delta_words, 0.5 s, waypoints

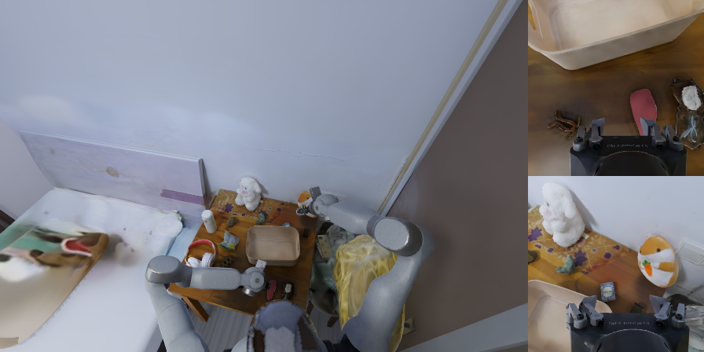R 195 1026 727, -15 84 52, 96 1 26, 80. L -32 1262 438, 10 95 28, 94 0 -35, 56. Camera 1343, -1 72 69, 100 2 0

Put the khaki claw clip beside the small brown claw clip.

R right 0 tipaway 0 open 1 L left 167 up 4 away 105 tipnear 5 cw 21 tipleft 3 open 1
